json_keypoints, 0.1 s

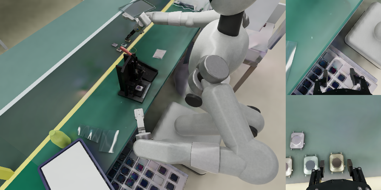R 689 -268 375, 62 -1 -79, -2 -100 0, 50. L 162 423 391, 29 -32 -90, -75 -66 0, 50. Camera 9 662 1231, 28 -48 -83, -86 -50 0
{"right": {"points": [615.3, -266.6, 469.3, 689.9, -233.0, 374.9, 688.7, -302.7, 374.9]}, "left": {"points": [128.1, 461.5, 499.4, 136.1, 399.5, 391.2, 188.7, 445.6, 391.3]}}

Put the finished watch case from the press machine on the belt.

{"right": {"points": [601.7, -270.1, 485.9, 676.2, -231.6, 391.2, 674.9, -311.3, 391.4]}, "left": {"points": [128.0, 461.3, 499.2, 135.8, 399.2, 391.0, 188.7, 445.7, 391.0]}}
